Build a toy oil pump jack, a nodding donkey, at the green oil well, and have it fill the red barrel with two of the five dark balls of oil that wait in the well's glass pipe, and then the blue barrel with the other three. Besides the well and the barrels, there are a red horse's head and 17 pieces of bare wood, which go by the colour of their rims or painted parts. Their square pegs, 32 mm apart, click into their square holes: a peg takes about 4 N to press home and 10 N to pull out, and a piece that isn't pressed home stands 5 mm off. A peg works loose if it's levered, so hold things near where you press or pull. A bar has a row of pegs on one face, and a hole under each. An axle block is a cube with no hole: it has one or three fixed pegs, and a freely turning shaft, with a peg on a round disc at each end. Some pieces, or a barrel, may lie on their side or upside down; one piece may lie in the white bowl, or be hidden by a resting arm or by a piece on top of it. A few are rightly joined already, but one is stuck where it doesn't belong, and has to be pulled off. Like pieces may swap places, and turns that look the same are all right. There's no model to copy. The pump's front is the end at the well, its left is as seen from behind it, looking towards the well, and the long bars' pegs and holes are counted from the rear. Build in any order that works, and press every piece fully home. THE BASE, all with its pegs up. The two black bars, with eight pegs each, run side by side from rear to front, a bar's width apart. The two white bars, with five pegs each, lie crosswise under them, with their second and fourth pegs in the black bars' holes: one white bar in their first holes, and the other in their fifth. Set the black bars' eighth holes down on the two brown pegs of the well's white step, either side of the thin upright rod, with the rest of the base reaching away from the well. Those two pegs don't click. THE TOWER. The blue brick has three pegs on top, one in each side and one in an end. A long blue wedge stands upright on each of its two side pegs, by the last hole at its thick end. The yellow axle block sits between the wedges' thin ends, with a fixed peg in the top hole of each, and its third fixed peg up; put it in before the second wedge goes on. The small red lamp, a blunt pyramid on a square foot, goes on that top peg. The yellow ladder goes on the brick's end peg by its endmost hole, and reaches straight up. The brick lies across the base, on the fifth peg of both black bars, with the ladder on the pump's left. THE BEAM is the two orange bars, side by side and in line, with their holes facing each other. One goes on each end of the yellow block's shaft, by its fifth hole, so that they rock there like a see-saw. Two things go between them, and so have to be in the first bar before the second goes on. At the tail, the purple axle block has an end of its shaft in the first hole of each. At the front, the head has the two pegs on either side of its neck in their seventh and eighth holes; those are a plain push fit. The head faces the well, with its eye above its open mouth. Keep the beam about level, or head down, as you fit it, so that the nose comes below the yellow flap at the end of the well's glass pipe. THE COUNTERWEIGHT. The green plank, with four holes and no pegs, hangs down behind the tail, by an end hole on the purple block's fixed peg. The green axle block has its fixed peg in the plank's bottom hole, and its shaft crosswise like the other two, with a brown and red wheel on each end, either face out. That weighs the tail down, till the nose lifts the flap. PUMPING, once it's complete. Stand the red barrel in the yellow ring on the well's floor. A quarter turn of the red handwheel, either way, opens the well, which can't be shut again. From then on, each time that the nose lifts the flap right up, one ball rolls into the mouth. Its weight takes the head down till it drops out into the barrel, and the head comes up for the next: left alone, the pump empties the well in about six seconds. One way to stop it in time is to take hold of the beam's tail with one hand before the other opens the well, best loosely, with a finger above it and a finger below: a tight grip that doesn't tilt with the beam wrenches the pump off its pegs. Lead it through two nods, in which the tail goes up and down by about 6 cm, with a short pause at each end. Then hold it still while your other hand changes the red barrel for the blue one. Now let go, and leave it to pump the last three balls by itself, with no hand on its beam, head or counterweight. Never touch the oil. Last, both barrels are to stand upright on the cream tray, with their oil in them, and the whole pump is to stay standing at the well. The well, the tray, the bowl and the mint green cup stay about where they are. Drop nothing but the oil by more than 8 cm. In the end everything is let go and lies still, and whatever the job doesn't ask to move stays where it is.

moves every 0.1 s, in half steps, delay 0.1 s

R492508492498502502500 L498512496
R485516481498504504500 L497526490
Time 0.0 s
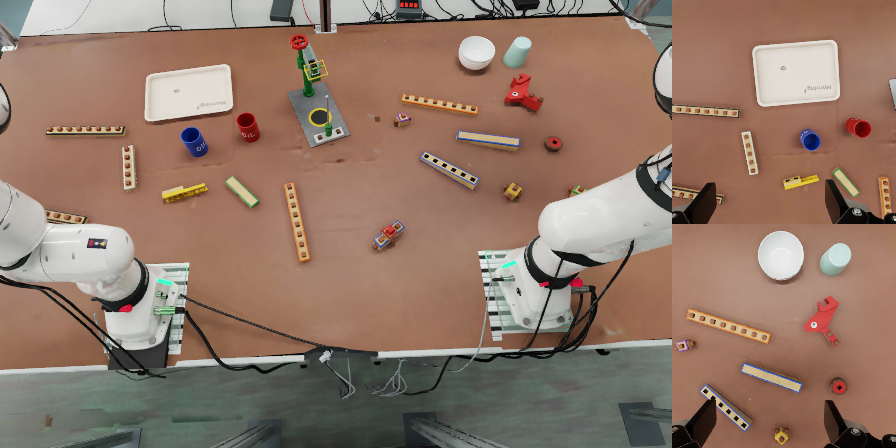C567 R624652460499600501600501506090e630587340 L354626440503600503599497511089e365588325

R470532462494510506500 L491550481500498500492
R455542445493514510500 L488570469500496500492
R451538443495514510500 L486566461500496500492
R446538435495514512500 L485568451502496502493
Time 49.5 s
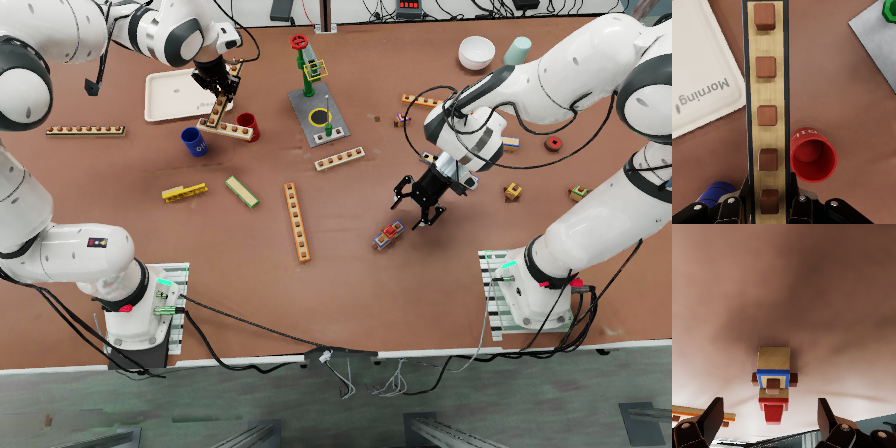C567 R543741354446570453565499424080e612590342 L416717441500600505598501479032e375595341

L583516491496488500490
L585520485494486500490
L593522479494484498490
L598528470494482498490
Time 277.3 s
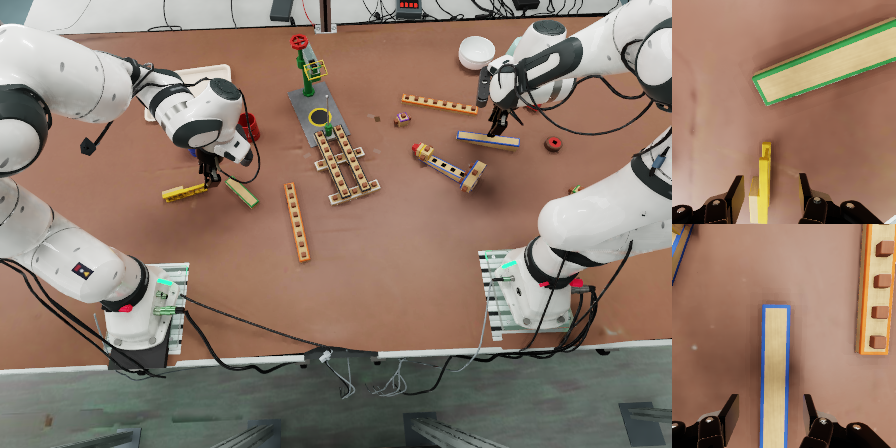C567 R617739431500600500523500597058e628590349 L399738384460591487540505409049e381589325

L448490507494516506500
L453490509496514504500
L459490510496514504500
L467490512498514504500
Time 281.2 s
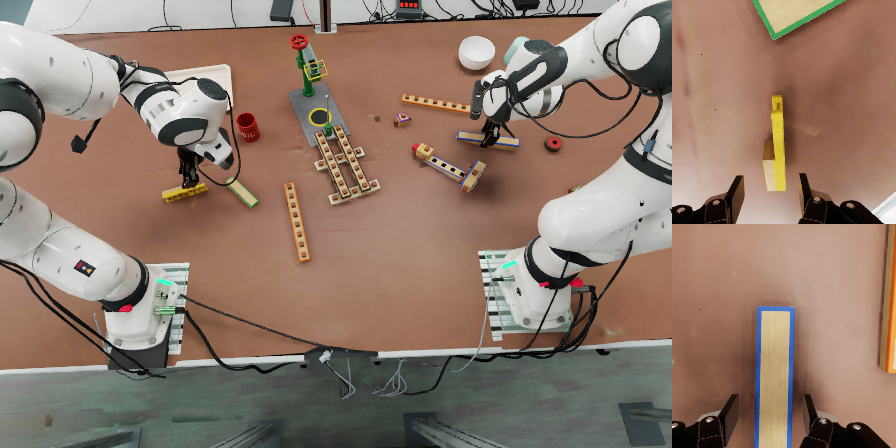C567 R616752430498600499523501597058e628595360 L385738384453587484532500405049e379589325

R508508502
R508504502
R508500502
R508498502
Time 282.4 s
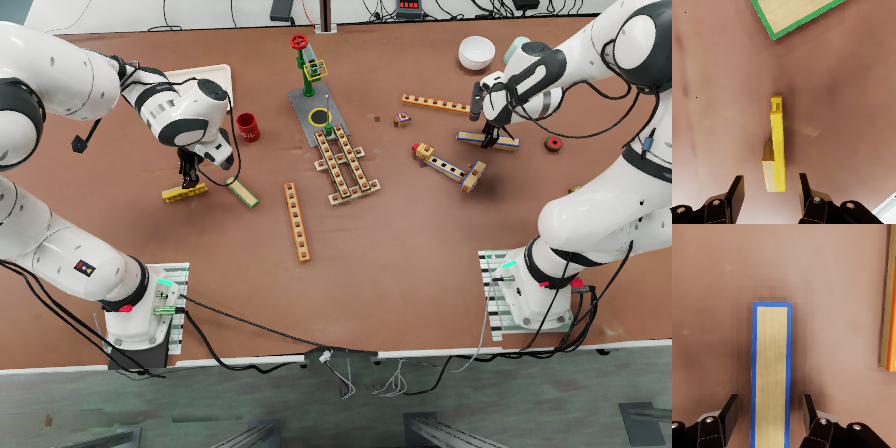C567 R617753431500600500523500597058e628596361 L385738384453587484532500405049e379589325

R500500500502500500460
R500500498500500500460
R500500496500500500460
R500500496500500500469
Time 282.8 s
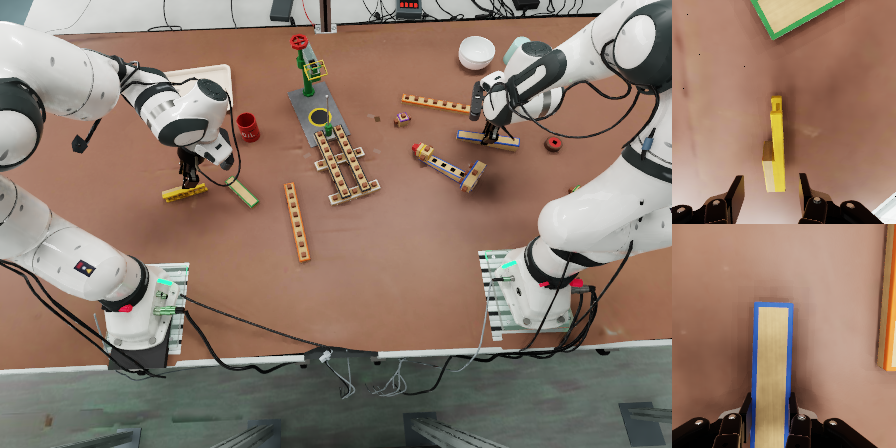C567 R617753431500600500523500597032e628596361 L385738384453587484532500405049e379589325

R500500496500500500469
R500500496500500500469
R500500496
R500500496
R500500496
R500500496
R500500496
R500500496
R500500496
R500500496
R500500496
R500500496
R500500496
R500500496
R500500496
R500500496
R500500496
R500500496
R500500496
R500492496
R500484496 L498498500
R500464498
R498444498 L498496500
R485422489498506498490
R469404480498510498490
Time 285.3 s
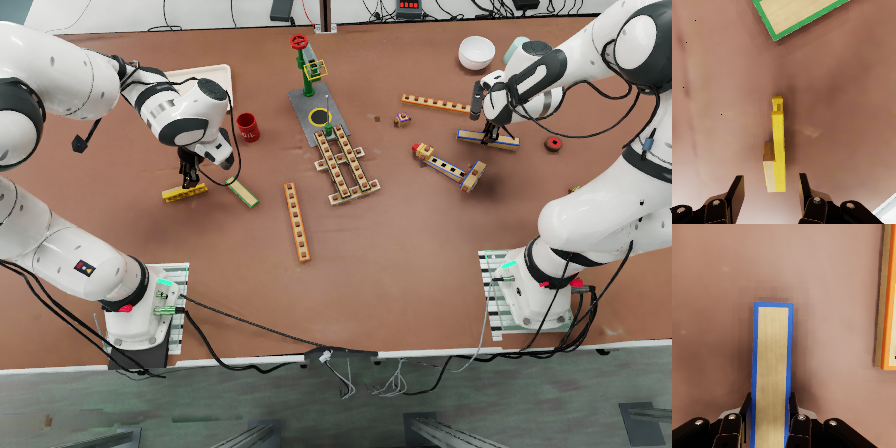C567 R617752432500600500524500597032e628595360 L385738384453587484532500405049e379589325

R446402465498518496490
R431408454496522496490
R429420446496522496490
R429430444496524496490
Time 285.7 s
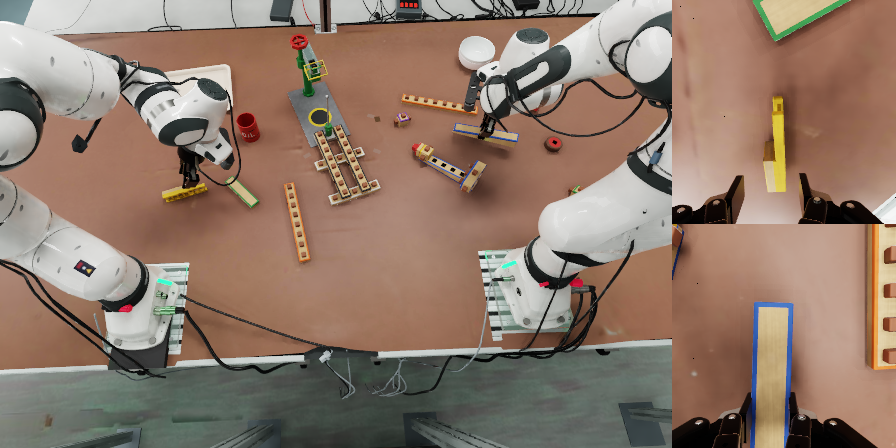C567 R610742429503600499532500595032e626591351 L385738384453587484532500405049e379589325

R431434444496526496490
R431436444496526496490
R450448457496518498490
R454450459498518498490
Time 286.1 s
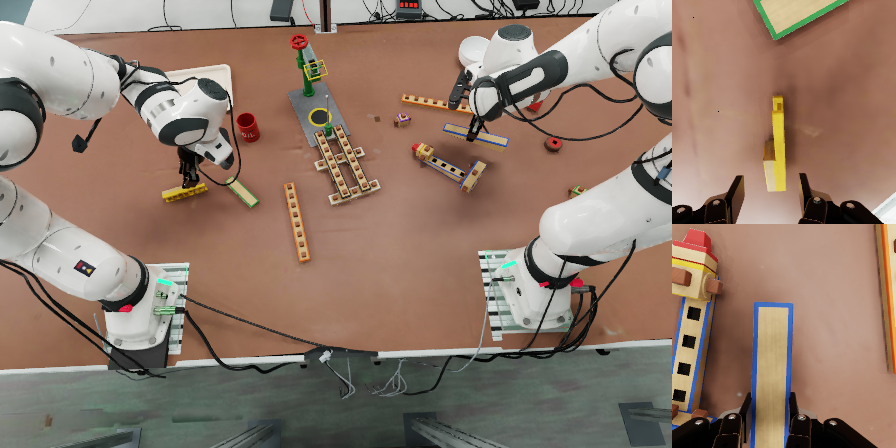C567 R599736422505600498543500590032e624589344 L385738384453587484533500405049e379589325

R458454461498518498490
R456454461496518498490
R458456463496516498490
R464458468498514500490
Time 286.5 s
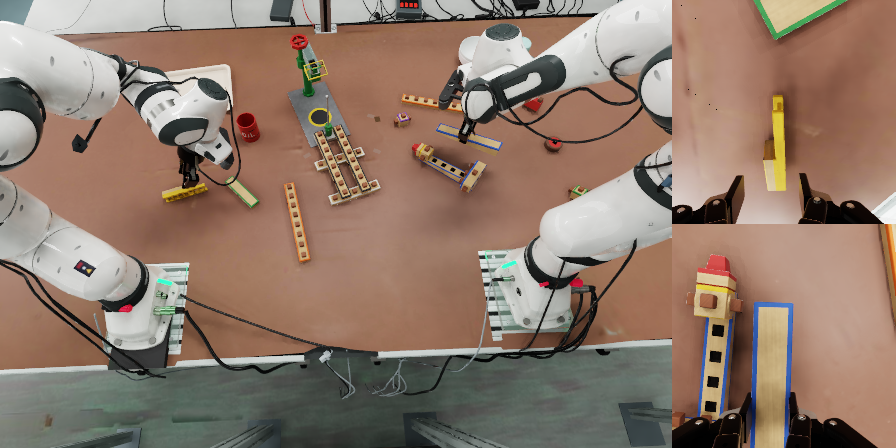C567 R593733418508600497550499587032e623588340 L385738384453587484533500405049e379589325

R467462474498512500490
R473466476498510502490
R477470477496510502490
R477472477496510502490
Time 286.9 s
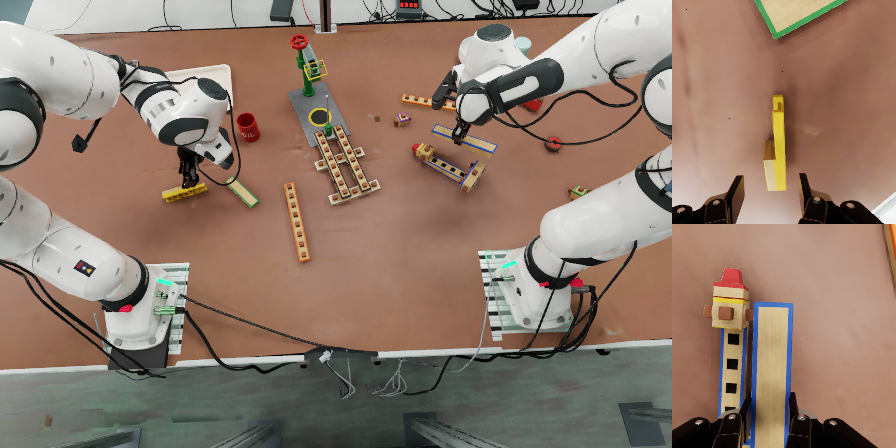C567 R589731416508600497554498584032e622587338 L385738384453587484533500405049e379589325

R477472479496510500490
R481476481498506502490
R485478485
R489478487
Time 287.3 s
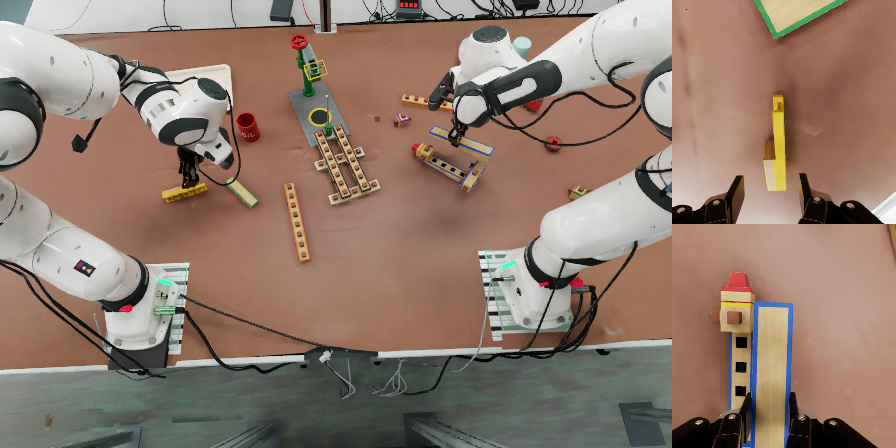C567 R587731414509600496557498582032e622587337 L385738384453587484533500405049e379589325

R493478490
R493478490
R493478490
R493478490
R495480490
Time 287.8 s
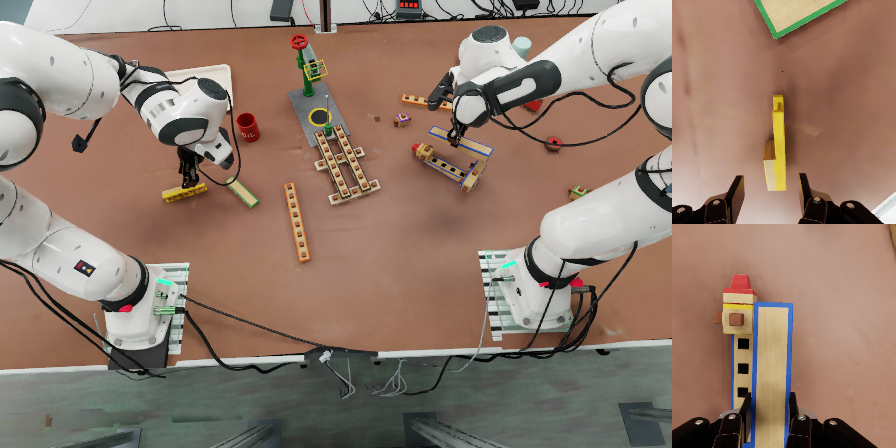C567 R586731414508600496557499582032e622587337 L385738384453587484533500405049e379589325

R498482494
R502488496
R504496498
R504502500
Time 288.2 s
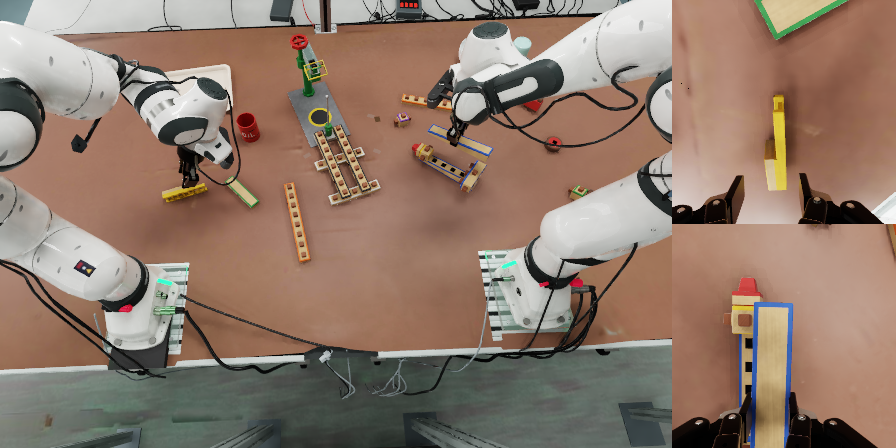C567 R585728413508600495558499581032e622587334 L385737384453587484532500405049e379589325

R504506500
R502506502
R502504504
R498504504
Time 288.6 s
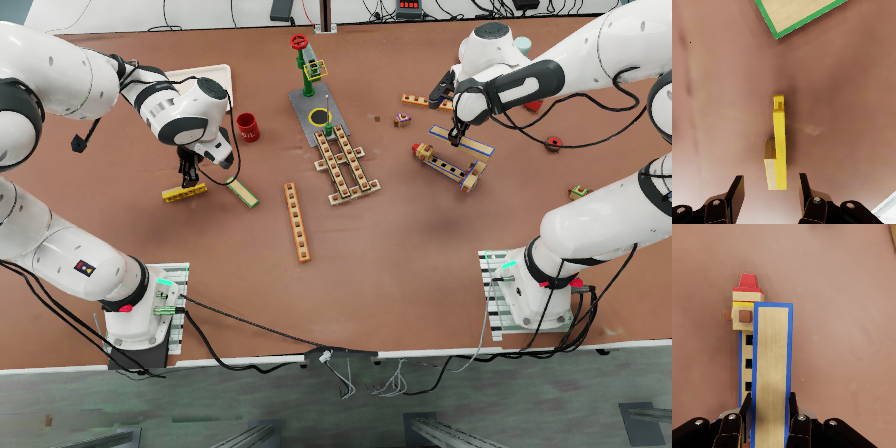C567 R586728412508600495558500582032e622586334 L385737384453587484532500405049e379589325

R498502504
R496502504
R496502504
R496502504
R494506500
R492508496
R487512487
R481518479
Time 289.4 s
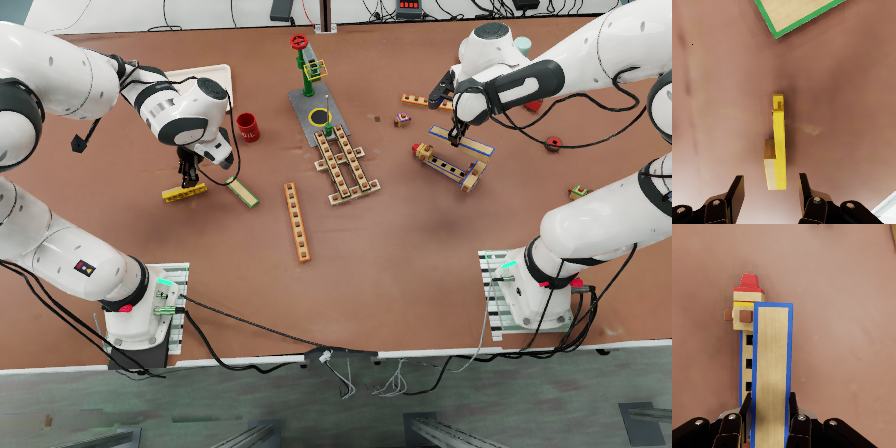C567 R585728412508600495557500582032e622586334 L385737384453587484532500405049e379589325

R485516481
R483518479
R483518481500504500490
R483516481
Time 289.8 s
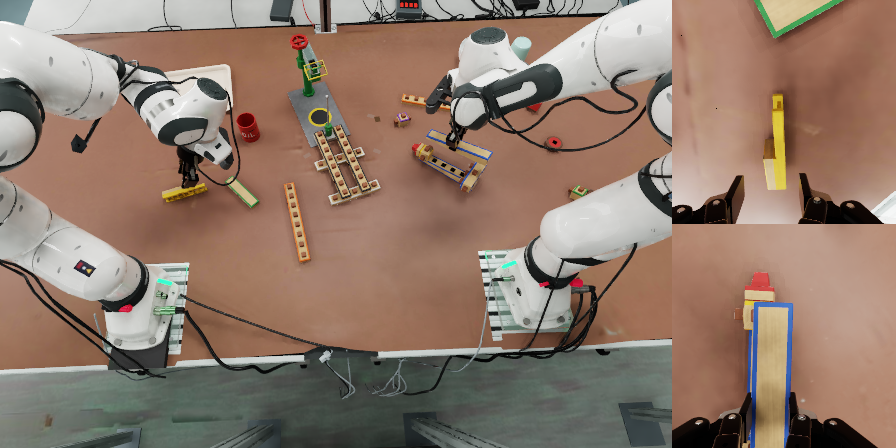C567 R584730409508600494556500583032e622586333 L385737384453587484532500405049e379589325

R483514485
R483516485
R483518485
R481520485
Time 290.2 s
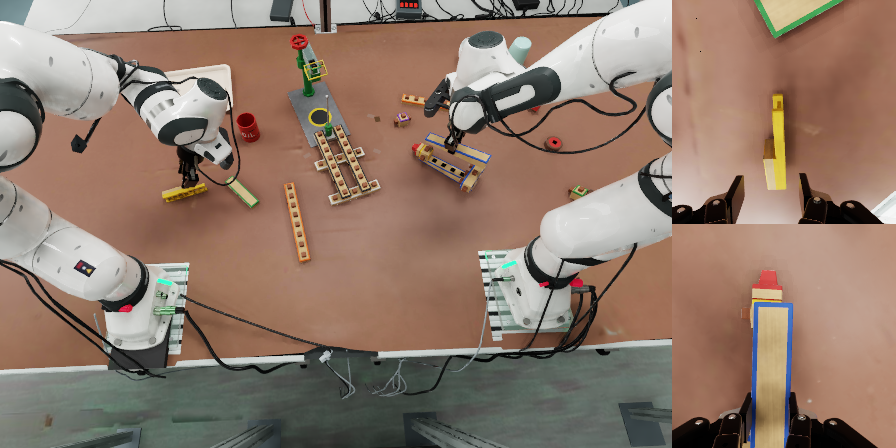C567 R583730407508599494556501583032e622587333 L385737384453587484532500405049e379589325

R483520487
R485520489
R486518493
R488516495
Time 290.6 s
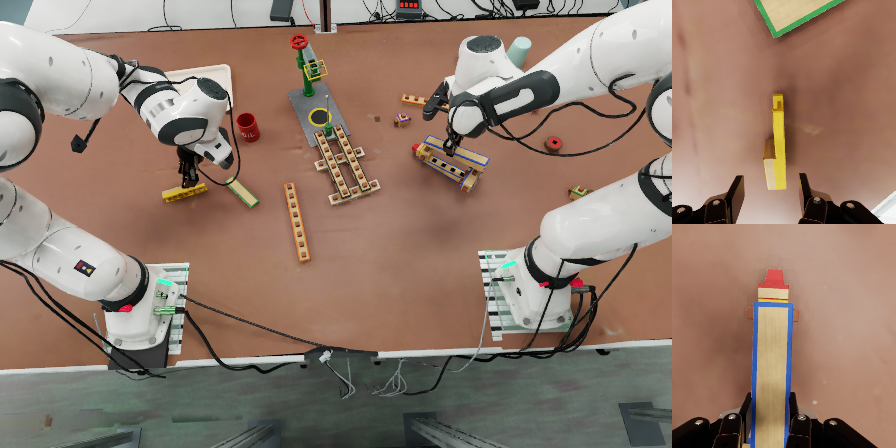C567 R582732406508600494556500583032e621587333 L385737384453587484532500405049e379589325

R488514497
R488514497
R488512497
R490512497
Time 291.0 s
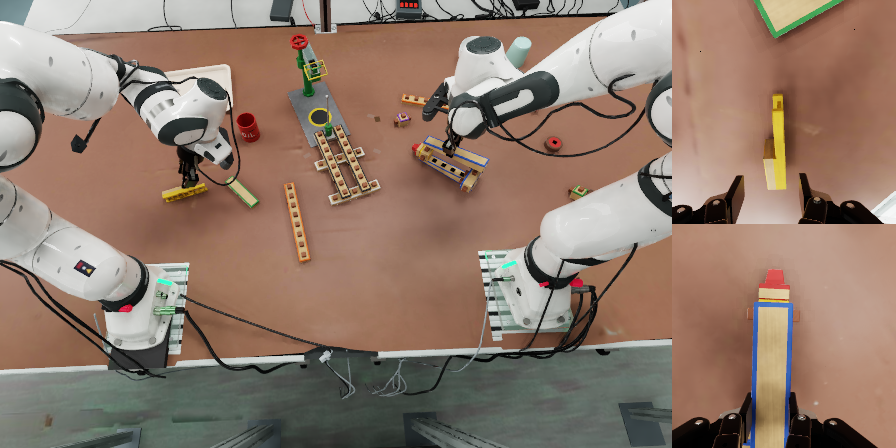C567 R582732405508600494557500582032e621587334 L385737384453587484532500405049e379589325

R494508500
R500504502
R504500504
R504498506
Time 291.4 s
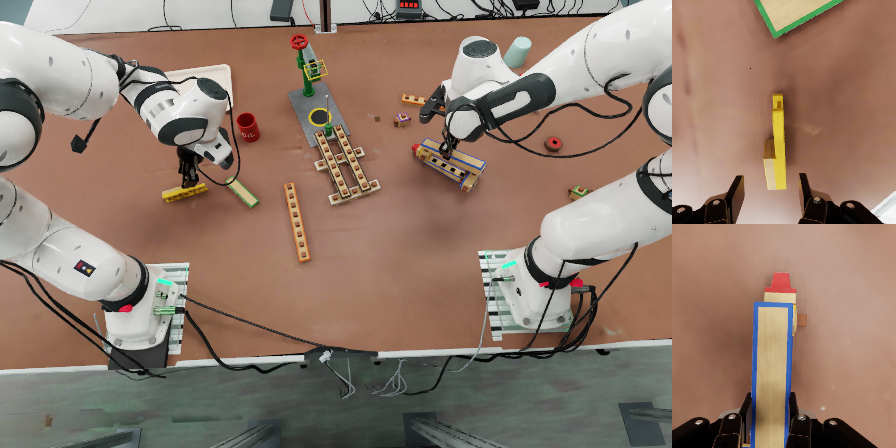C567 R580734404507600494558501581032e621587335 L385737384453587484532500405049e379589325

R504496506
R502498504
R500498504
R500498502
R502498504
R502498502
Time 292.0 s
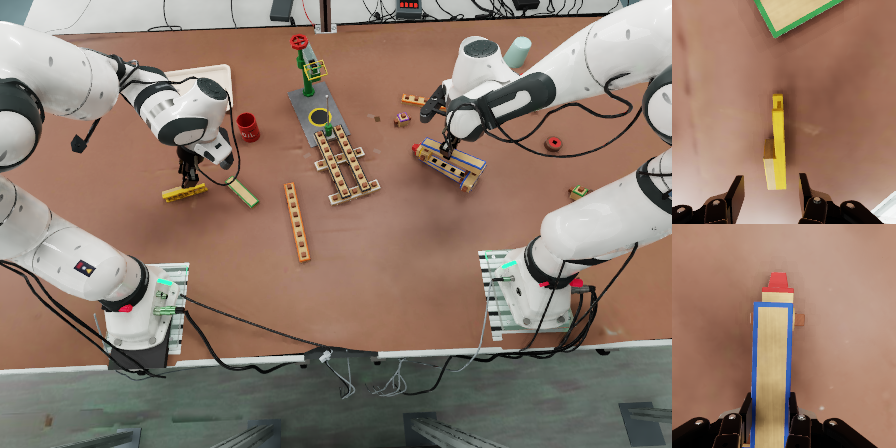C567 R581734405507600494558501581032e621587335 L385737384453587484532500405049e379589325

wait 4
R502500500
R502502500
R502504500
R502506500
R500506498
R500508498
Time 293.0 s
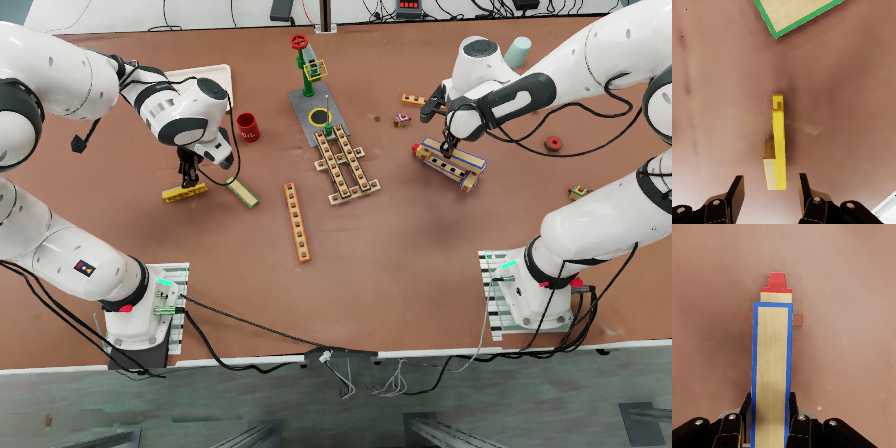C567 R581734405508600494558500582032e621587335 L385737384453587484532500405049e379589325

R500508498
R500510498
R500510498
R500512498
R500512500
R500512500
R500512500
R500512500
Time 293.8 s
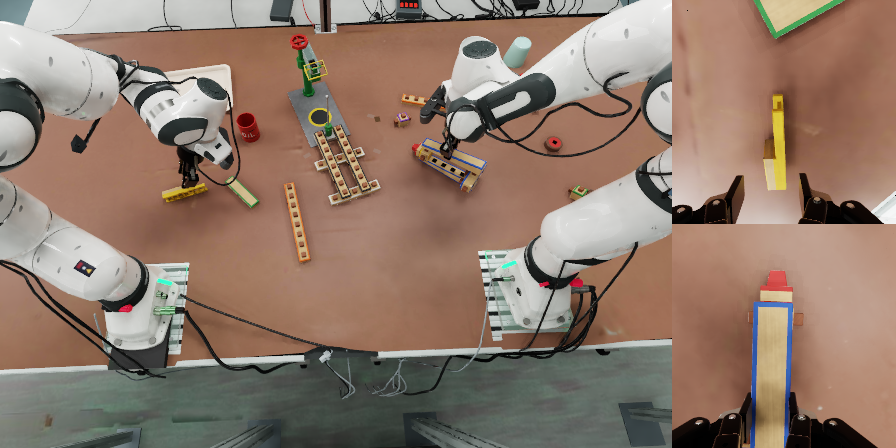C567 R581734405508599494558500582032e621587336 L385737384453587484532500405049e379589325

R500512500
R500512500
R500512500
R500510500
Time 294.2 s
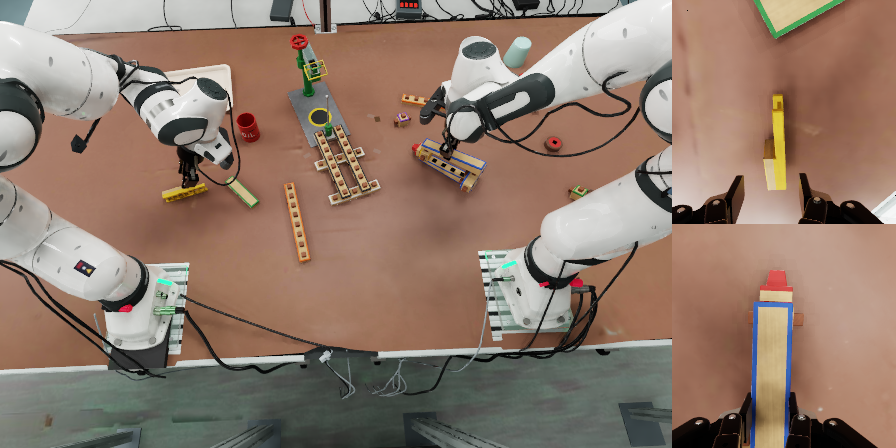C567 R581735405508599494558500582032e621587336 L385737384453587484532500405049e379589325

R500510500
R500510500
R500512500
R500512498
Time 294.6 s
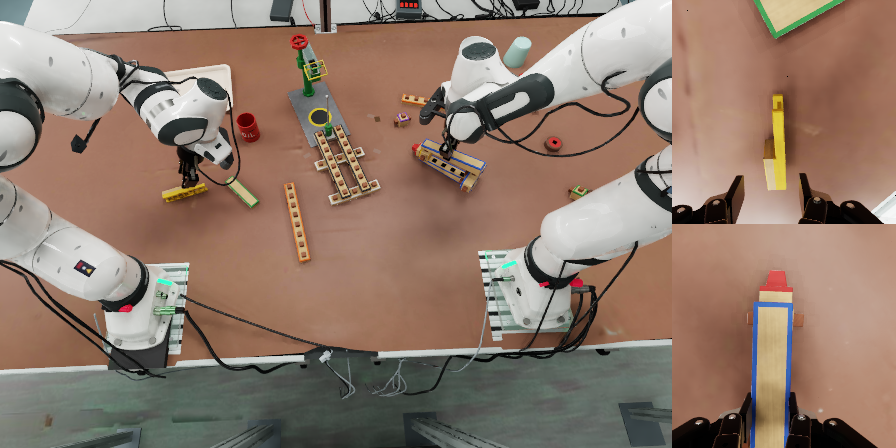C567 R581736405508600494558500582032e620587337 L385737384453587484532500405049e379589325

R502510498
R502508498
R502506498
R502506498
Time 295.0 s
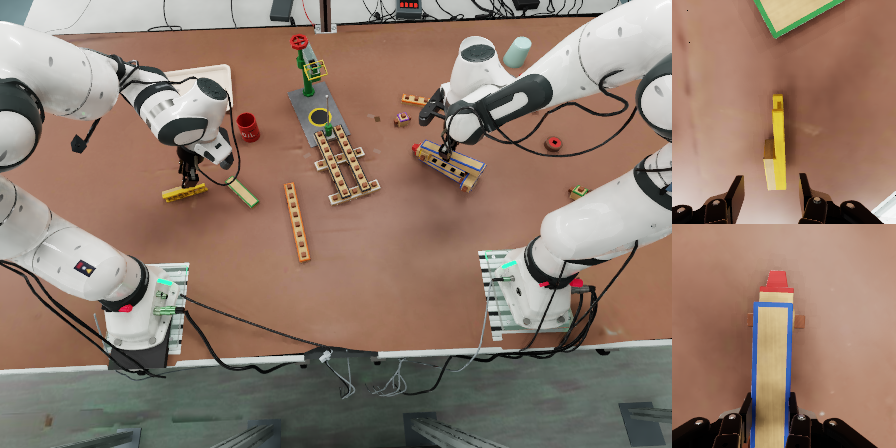C567 R581737405508600494558500582032e620588338 L385737384453587484532500405049e379589325

R504506498
R504506498
R502508498
R502508498
R502508498
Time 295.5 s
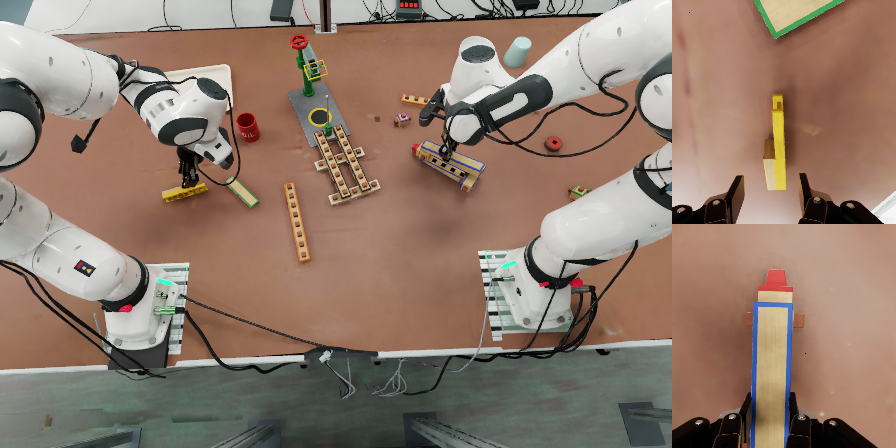C567 R581737405508600494558500582032e620588339 L385737384453587484532500405049e379589325

R502508498
R502506498
R502504498
hold
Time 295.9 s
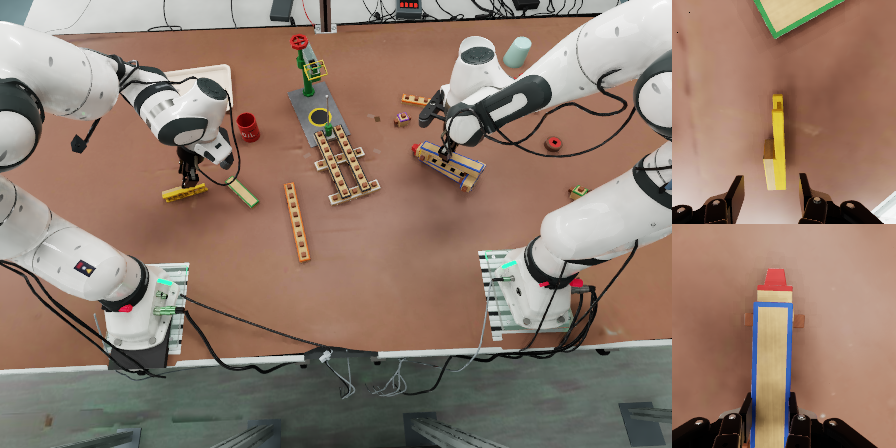C567 R581738405508600494558500582032e620588339 L385737384453587484532500405049e379589325

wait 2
R502504498
R502506498
R502508498
R502510498
R502512498
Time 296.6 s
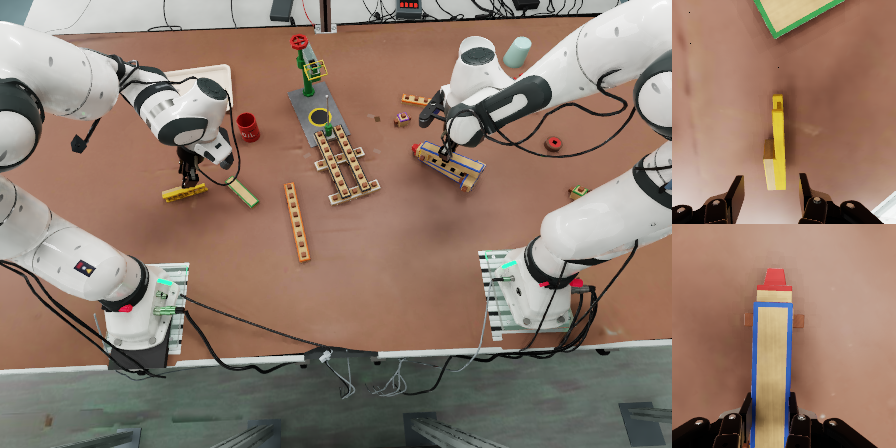C567 R581738405508600495558500582032e620588339 L385737384453587484532500405049e379589325

R502516498
R502518498
R504522496
R504526496
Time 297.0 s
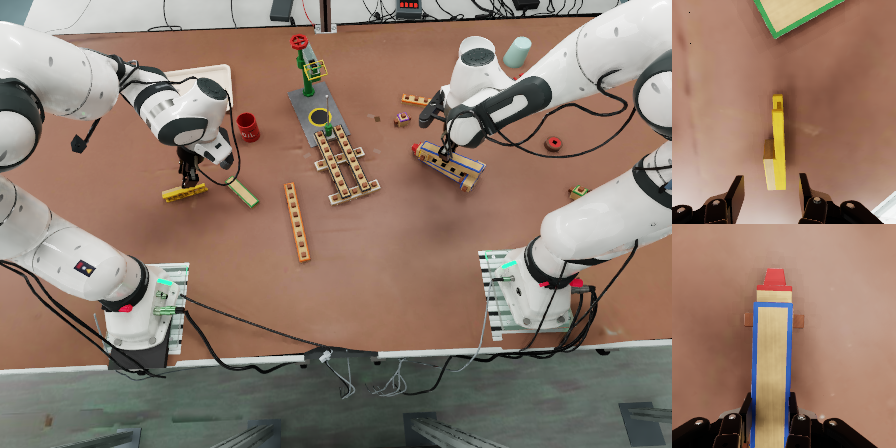C567 R581739405508600495558499582032e620588340 L385737384453587484532500405049e379589325

R504528496
R504530496
R504532496
R504532496
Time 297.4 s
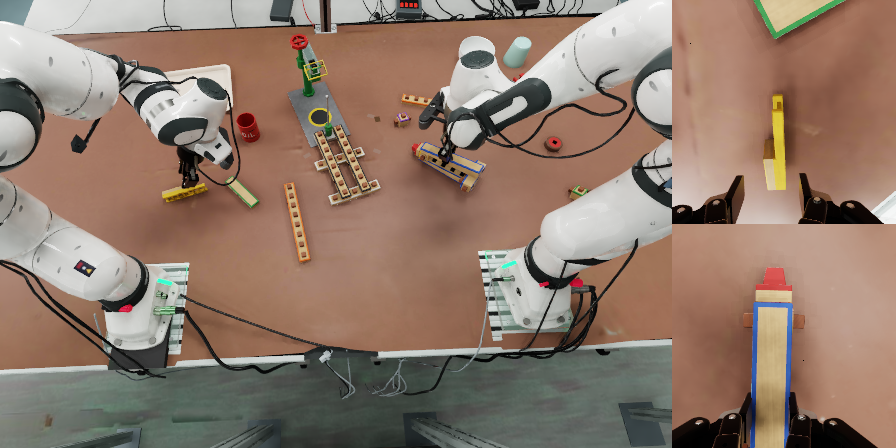C567 R581740405508600496558499582032e620588340 L385737384453587484532500405049e379589325

R504536494
R504540494
R504544494
R504546494
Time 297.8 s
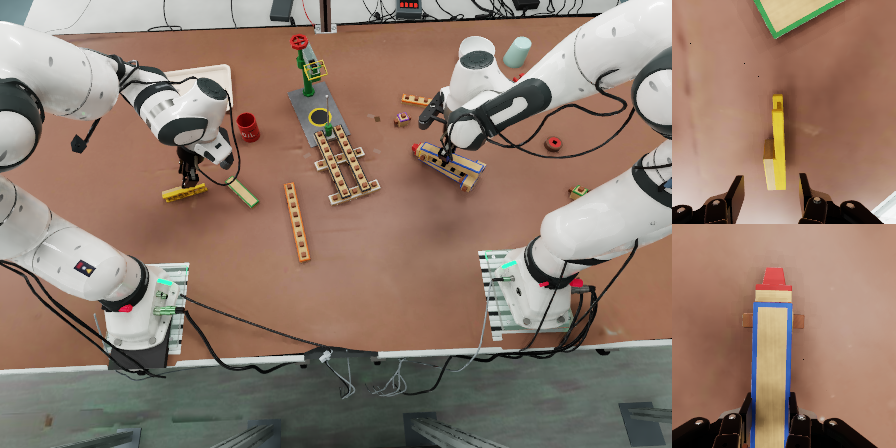C567 R581740405508600496558498581032e620588340 L385737384453587484532500405049e379589325

R504548494
R504548494
R504548494
R504548494
R504548494
R504538494
R502526496
R502516496
R502506496
R500502496
R500496496
R500496496
R500496496
R500496496
R500496496
R500496496
R500496496
R500496496
R500496496
R500496496
R500496496
R500496496
R500496496
R500496496
R500496496496500502514
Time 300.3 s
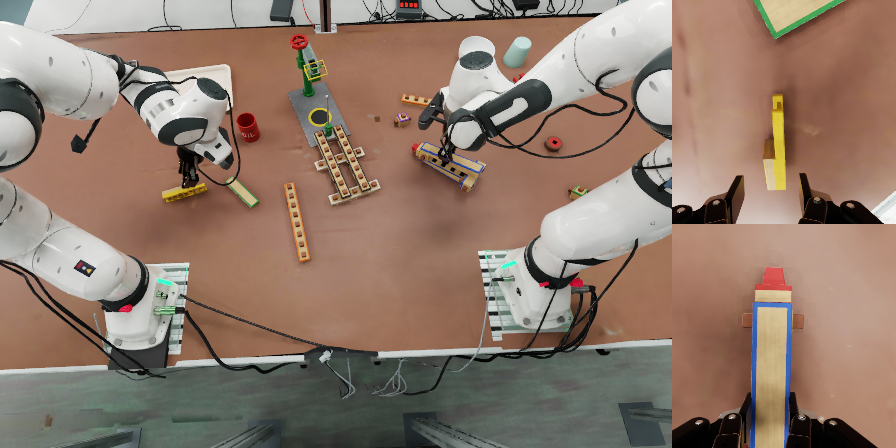C567 R581740405509600497558498581032e620588340 L385737384453587484532500405049e379589325

R500496496496500502511
R500496496496500502511
R500496496496500500507
R498496498
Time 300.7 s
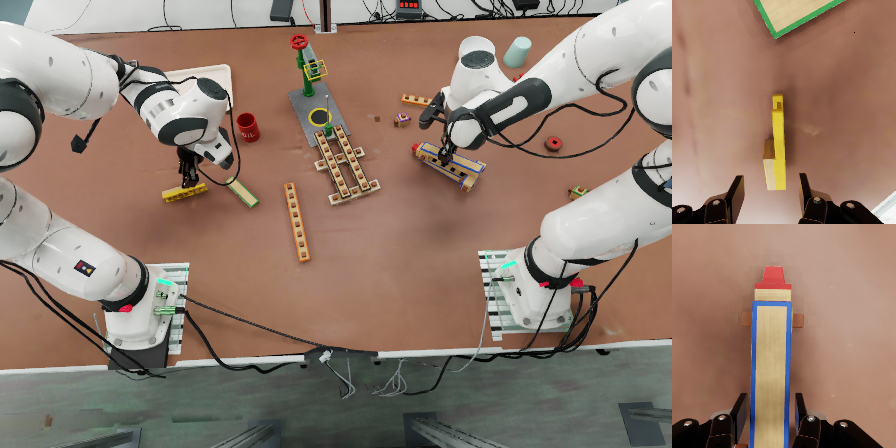C567 R582740405508600495558499581043e620588340 L385737384453587484532500405049e379589325

R496496500
R496496502
R496496502
R496498500
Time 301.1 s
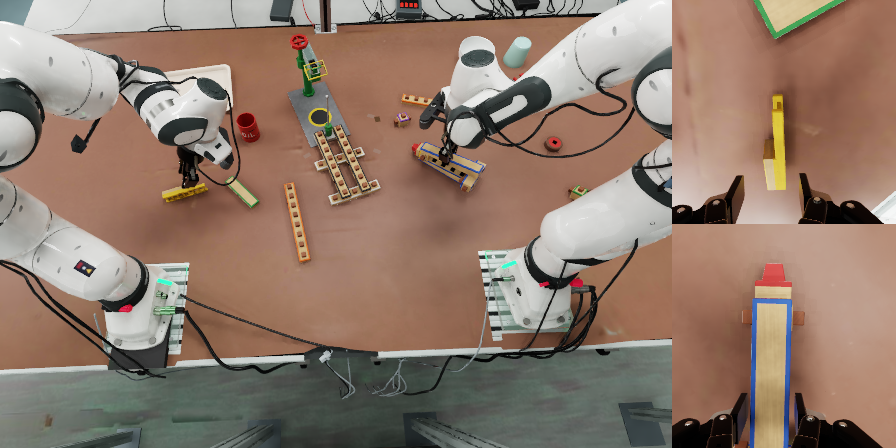C567 R582740405508600494558500581043e620588340 L385737384453587484532500405049e379589325

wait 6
R500492500 L500502500
R498484500 L500502500
R496464502 L500502500
R496446502 L500502500
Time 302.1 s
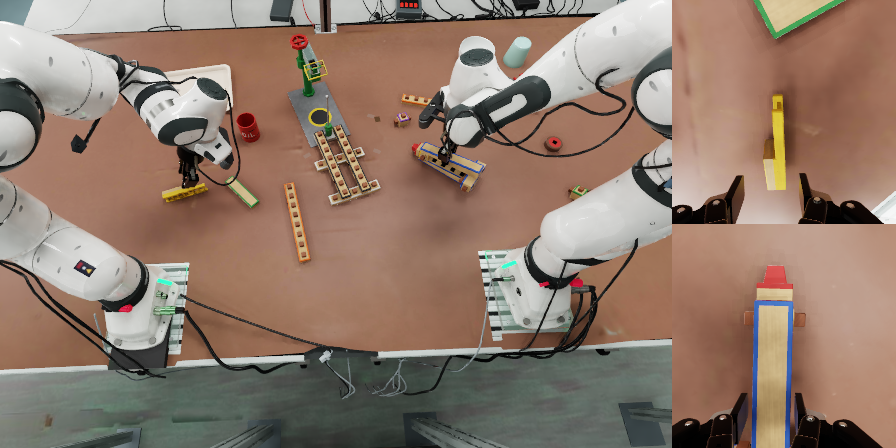C567 R581739405508599494558500581043e620588340 L385737384453587484532500405049e379589325

R496428504500498498500 L500502500
R498416504 L500502500
R496426506497498490500 L500502500
R494442506493498484500 L500502500
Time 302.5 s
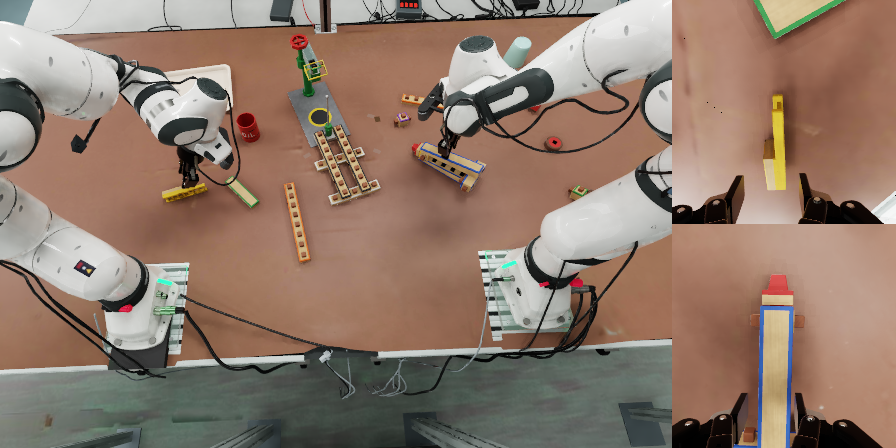C567 R580731406509599492558501581043e620587336 L385738384453587484532500405049e379589325

R487468511486500473511 L500502500
R485492519480500465511 L500500500
R482512529476500459515
R476532539474502456505
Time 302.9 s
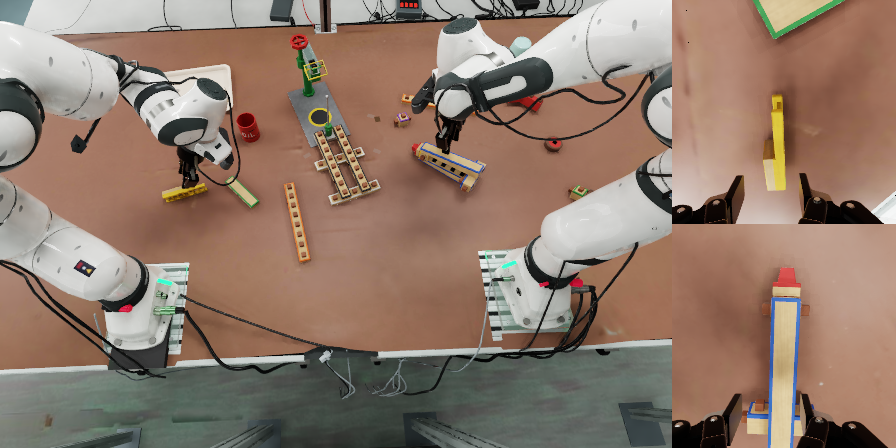C567 R578723404521596484557502582053e619588337 L385738384453587484532500405049e379589325

R475544545473502454500
R475546549473502454500
R477544549475502454500
R481538549478502459500
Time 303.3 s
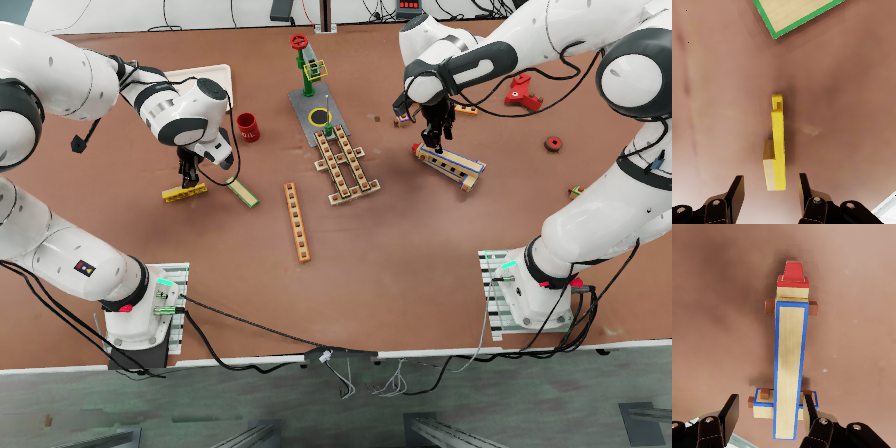C567 R574726405540586469557503582058e612595355 L385738384453587484532500405049e379589325

R487532547484500463500
R493528548488500467500
R497524546492500469500
R499520544494500470500
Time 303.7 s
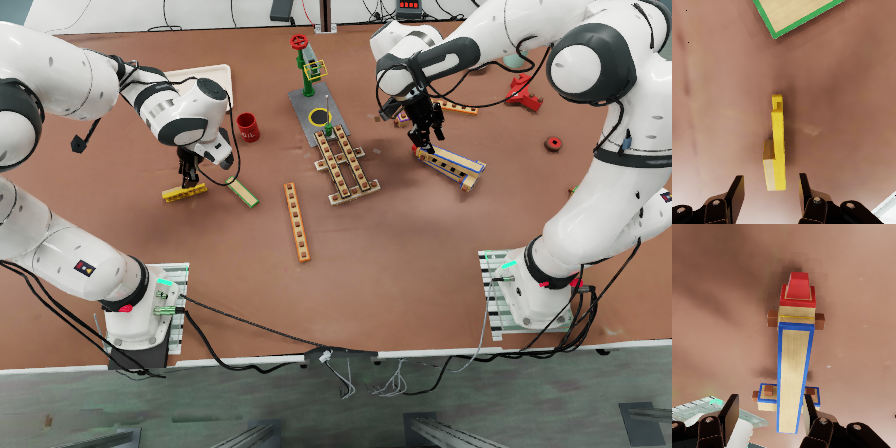C567 R571729407552574458558506581058e604607369 L385738384453587484532500405049e379589325

R504518540497498476500
R504518538499498478500
R506518538501498478500
R510514537505498482500
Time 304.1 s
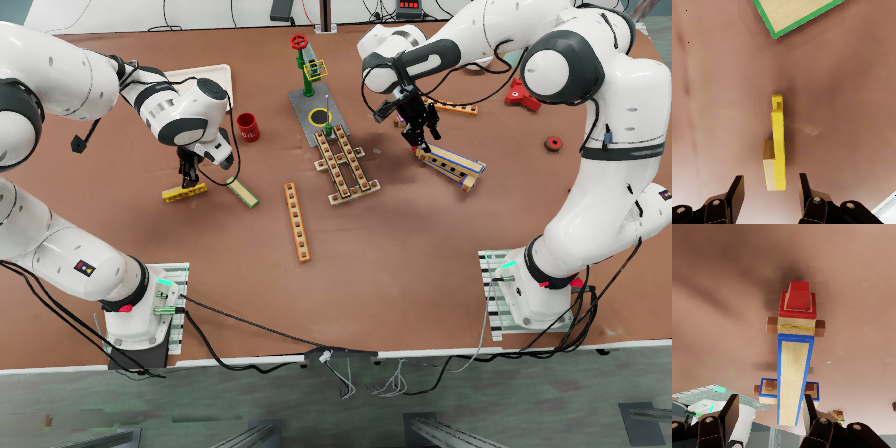C567 R569730409558567453558506581058e599615375 L385738384453587484532500405049e379589325

R512514535507498484500
R514514531509498488500
R518510529509498488500
R518510529511498491500
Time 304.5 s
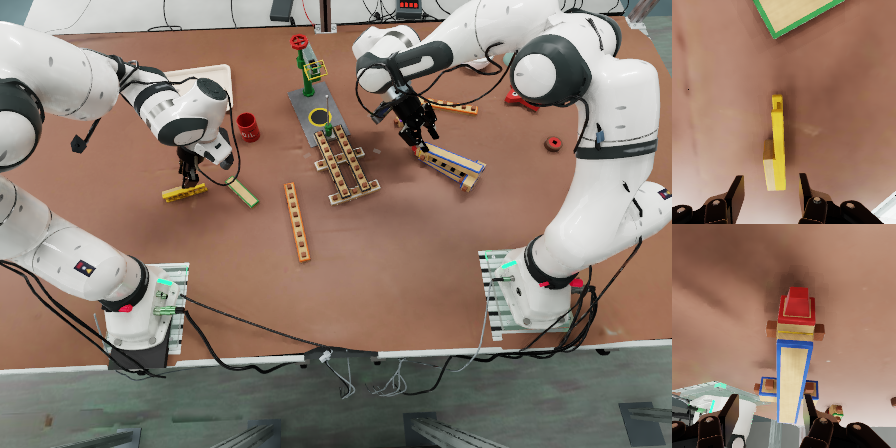C567 R568730410560564452559506581058e597619377 L385738384453587484532500405049e379589325

R518510529511498491500
R513510523508498492500
R507510514504500494500
R502506506
